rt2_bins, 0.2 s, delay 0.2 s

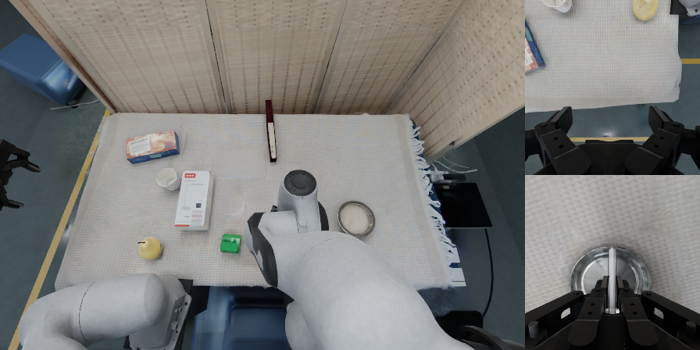R 266 -148 91, -3 -4 -100, -28 -96 4, 8. L 246 530 333, 0 0 -100, -100 -1 0, 85. Camera 79 -67 884, 40 2 -91, 7 -100 1

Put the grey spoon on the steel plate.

0 129 128 119 128 123 128 255 128 128 128 128 128 128 0
